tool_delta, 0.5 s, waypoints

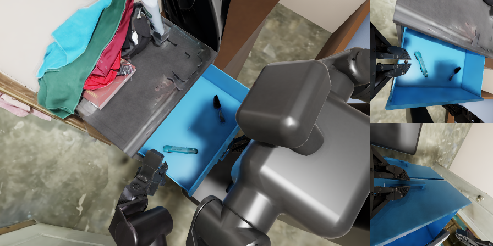R 223 971 150, -76 58 -30, -64 -58 50, 15. L -87 813 62, 23 87 44, 88 0 -47, 10. Camera 835, 0 96 27, 100 0 0

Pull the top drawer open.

R499494499501500500490 L499500503500501499490
